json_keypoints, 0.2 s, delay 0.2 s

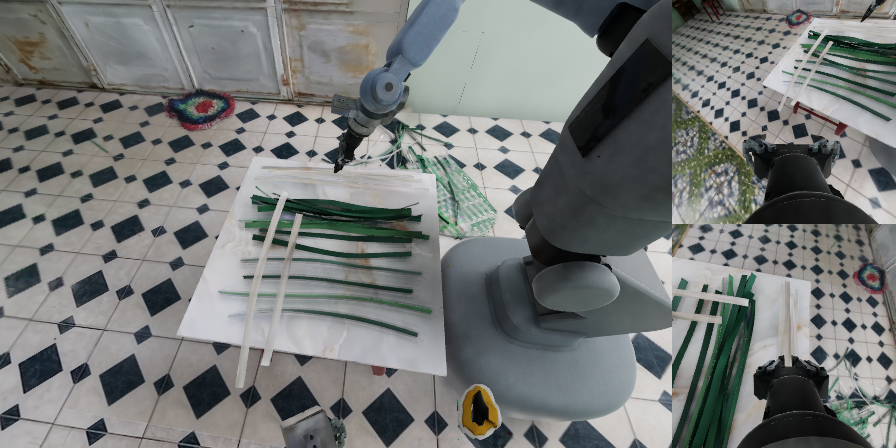R 537 -243 49, 35 -9 -93, 7 -99 12, 16. L 532 434 152, 39 -28 -87, -82 -53 -20, 103. Camera 448 457 722, 7 -59 -80, -99 -13 0
{"right": {"points": [495.2, -232.9, 160.7, 535.9, -225.4, 46.6, 538.5, -261.4, 51.0]}, "left": {"points": [484.4, 468.1, 256.9, 481.3, 401.5, 139.7, 582.3, 467.0, 164.1]}}

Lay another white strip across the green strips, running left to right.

{"right": {"points": [495.8, -231.8, 164.2, 537.4, -232.0, 51.2, 538.8, -251.9, 53.5]}, "left": {"points": [484.8, 468.5, 257.0, 481.2, 401.6, 139.9, 582.8, 467.3, 164.3]}}
